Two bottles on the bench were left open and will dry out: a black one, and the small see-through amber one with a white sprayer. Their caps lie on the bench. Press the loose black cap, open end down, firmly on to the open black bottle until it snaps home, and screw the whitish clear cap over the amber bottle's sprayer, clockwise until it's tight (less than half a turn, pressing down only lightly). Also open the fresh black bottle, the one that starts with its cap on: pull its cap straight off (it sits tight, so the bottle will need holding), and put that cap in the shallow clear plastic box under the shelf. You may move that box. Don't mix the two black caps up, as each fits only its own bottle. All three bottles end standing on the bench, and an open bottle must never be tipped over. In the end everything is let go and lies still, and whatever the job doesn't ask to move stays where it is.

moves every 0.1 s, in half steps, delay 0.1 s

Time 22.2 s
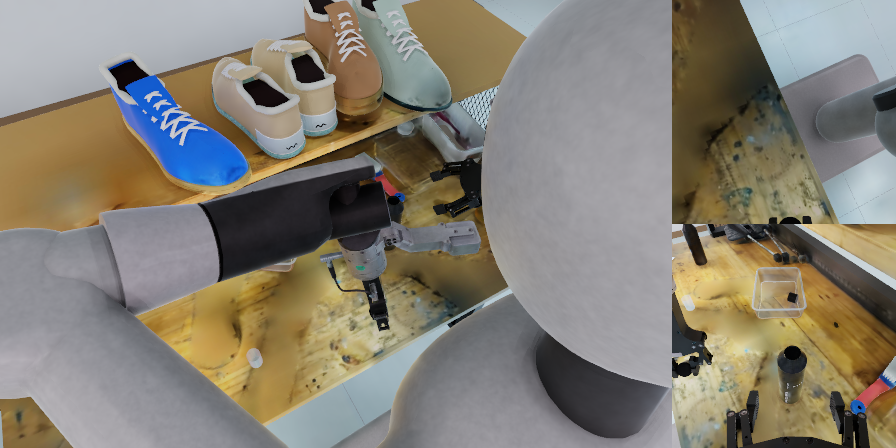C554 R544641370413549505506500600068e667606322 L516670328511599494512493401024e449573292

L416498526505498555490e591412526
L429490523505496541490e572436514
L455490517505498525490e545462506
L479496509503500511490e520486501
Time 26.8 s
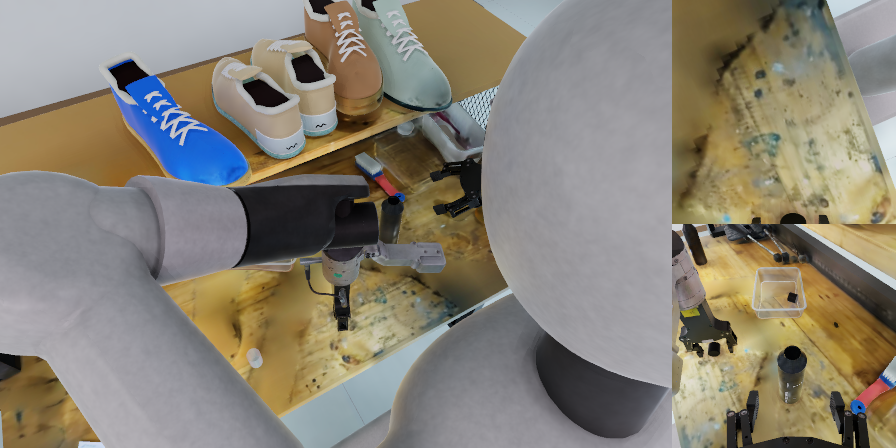C554 R544641370413549505506500600068e667606322 L503680333499600500513500401056e454567294

L504502497
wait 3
L501500498500500500460
L500500500500500500460
L500500500500500500460
L500500500500500500476
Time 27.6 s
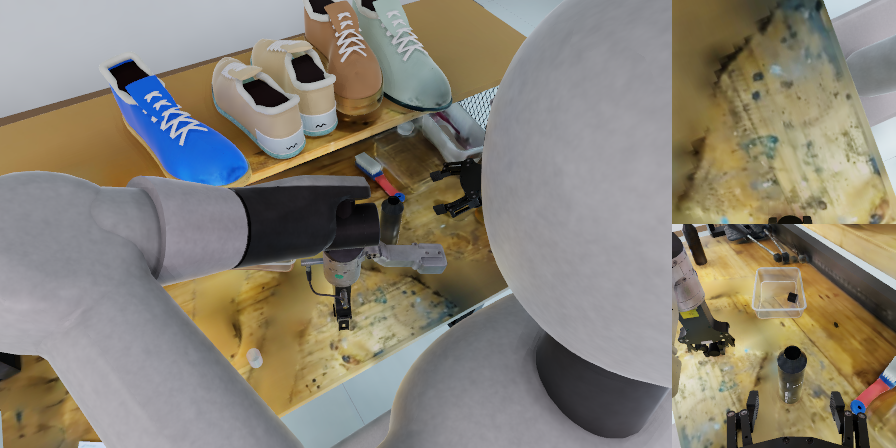C554 R544641370413549505506500600068e667606322 L503680333499600500513500401024e454567294

L500500500500500500478
L500500500500500500478
L500500500500500500478
L500466500
L500432500
L478414495505490487490
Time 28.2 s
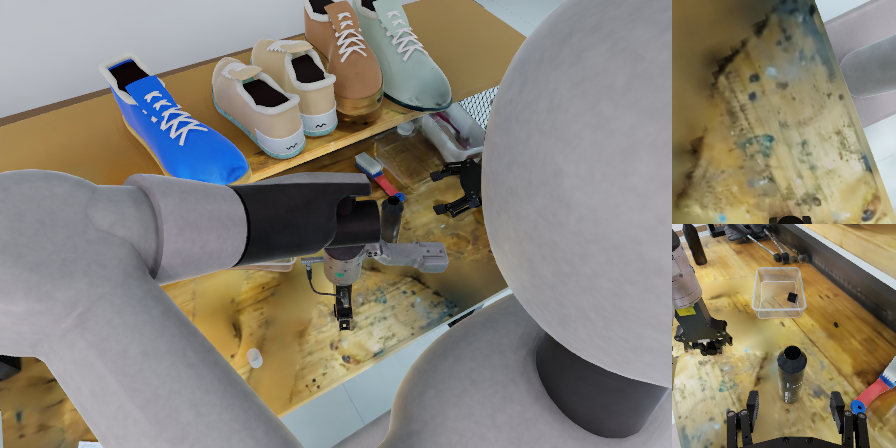C554 R544641370413549505506500600068e667606322 L503674332500600499512499401024e451565289

L457416484507478474490
L444418477509472471490
L445418475509472471490
L447418476511474472490
